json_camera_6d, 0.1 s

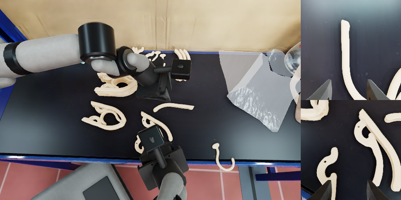R 6 123 473, -27 -30 92, 90 -41 14, 32. L 48 -17 518, 56 46 69, -18 88 -44, 31. Camera 550, -3 -41 -91
{"right": {"position": [0.006, 0.123, 0.473], "rotation": [-0.335, -0.862, -0.379, 0.902, -0.410, 0.136], "gripper": 0.032}, "left": {"position": [0.048, -0.017, 0.518], "rotation": [0.811, -0.121, -0.572, -0.177, 0.881, -0.438], "gripper": 0.031}}

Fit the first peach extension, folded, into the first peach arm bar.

{"right": {"position": [0.001, 0.132, 0.472], "rotation": [-0.321, -0.869, -0.378, 0.908, -0.395, 0.137], "gripper": 0.033}, "left": {"position": [0.050, -0.020, 0.521], "rotation": [0.817, -0.111, -0.566, -0.167, 0.894, -0.417], "gripper": 0.033}}
